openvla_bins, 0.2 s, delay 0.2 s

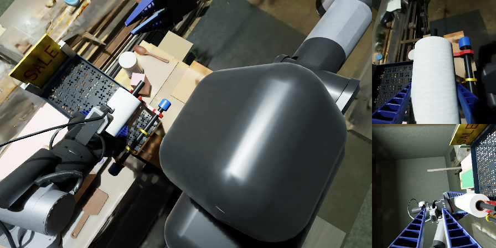R -114 -207 463, -88 48 4, 13 16 98, 31. L -193 -16 583, 26 -55 79, 79 59 15, 76. Camera 950, 0 -18 -98

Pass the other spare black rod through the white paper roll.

128 128 128 128 128 128 77 128 129 131 128 128 128 87
